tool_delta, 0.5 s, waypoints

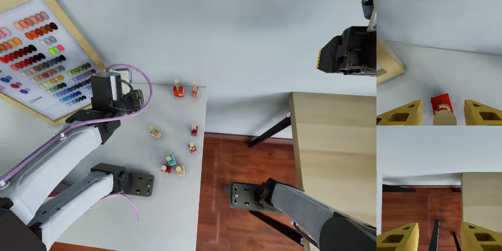R 278 295 226, 3 88 48, 100 1 -9, 34. L -229 524 292, -3 71 70, 100 0 4, 33. Camera 606, -5 95 31, 100 6 0

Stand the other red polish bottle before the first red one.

R500500500500500500501 L497500501500499500501
